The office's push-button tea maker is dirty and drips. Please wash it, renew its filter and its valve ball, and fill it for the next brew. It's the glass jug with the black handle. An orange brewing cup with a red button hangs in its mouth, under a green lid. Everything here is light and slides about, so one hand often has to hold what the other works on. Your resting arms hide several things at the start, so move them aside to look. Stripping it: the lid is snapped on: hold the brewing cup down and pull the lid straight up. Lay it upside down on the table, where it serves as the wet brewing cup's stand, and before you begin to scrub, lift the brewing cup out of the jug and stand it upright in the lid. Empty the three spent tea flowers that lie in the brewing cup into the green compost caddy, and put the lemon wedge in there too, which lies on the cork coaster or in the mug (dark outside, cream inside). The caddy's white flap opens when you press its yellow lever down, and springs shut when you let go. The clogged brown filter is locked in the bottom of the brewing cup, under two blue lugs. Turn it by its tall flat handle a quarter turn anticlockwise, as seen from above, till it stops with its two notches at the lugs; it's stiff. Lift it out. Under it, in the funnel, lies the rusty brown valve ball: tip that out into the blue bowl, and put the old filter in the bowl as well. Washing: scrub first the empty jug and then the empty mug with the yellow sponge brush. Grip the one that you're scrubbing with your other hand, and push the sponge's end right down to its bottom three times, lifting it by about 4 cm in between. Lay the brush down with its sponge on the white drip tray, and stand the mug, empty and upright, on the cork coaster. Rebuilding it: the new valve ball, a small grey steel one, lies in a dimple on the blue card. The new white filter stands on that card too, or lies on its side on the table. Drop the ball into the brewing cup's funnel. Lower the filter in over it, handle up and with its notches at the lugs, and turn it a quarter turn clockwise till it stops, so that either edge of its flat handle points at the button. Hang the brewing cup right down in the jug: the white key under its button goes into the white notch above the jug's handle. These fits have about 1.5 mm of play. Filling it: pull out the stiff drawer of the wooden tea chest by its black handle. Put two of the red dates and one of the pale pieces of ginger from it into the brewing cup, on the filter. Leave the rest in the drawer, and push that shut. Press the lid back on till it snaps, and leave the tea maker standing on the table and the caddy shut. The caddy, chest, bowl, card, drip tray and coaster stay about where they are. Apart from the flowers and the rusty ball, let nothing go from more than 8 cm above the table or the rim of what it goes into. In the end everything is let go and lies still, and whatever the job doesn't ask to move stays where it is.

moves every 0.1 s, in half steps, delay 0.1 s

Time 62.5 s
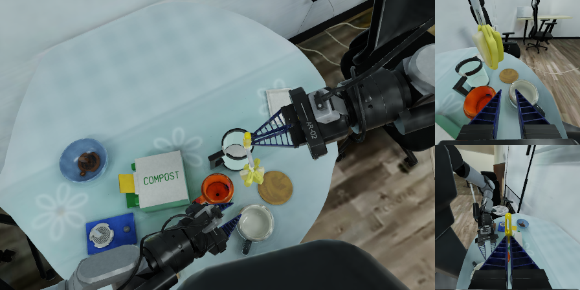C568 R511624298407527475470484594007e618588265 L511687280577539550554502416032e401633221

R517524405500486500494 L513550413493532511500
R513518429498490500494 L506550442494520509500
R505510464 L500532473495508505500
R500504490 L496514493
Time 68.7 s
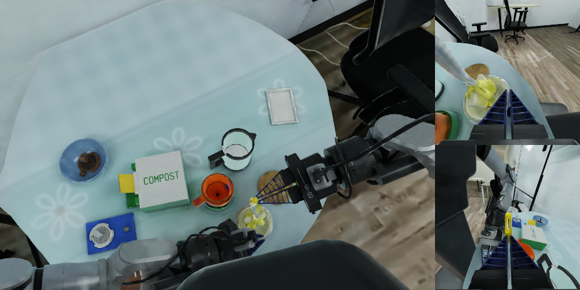C568 R516655281408520466463485592007e619604261 L528704268585546526530499404009e412636236

R500442502
R498436501
R498462501
R498488501
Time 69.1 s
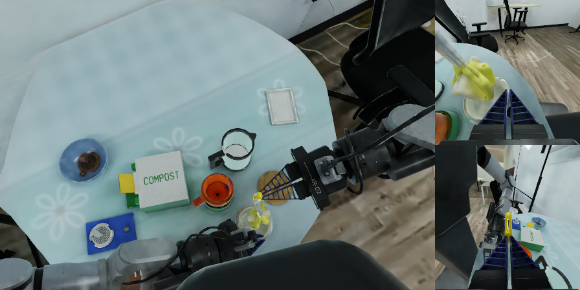C568 R517646281408521466463486592007e621598260 L528704268585546526530499404009e412636236

R500526500
R500554500
R500564502
R500558502
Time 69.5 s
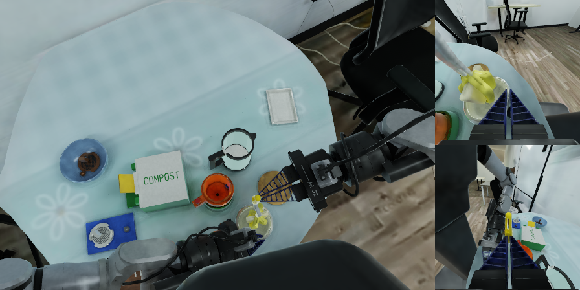C568 R516652281408521466463485591007e620602261 L528704268585546526530499404009e412636236

R501532502
R502512500
R506512501
R506512501
